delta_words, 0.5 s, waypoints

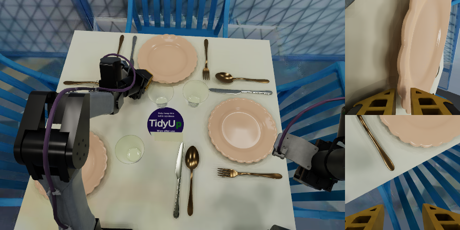R 316 537 92, 6 98 16, 48 -17 86, 34. L -85 674 422, 56 54 63, 36 -84 40, 10. Camera 698, 0 92 38, 100 0 0

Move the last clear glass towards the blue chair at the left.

R tipaway 0 close 1 L left 4 down 2 near 7 tipnear 2 tipleft 1 open 11
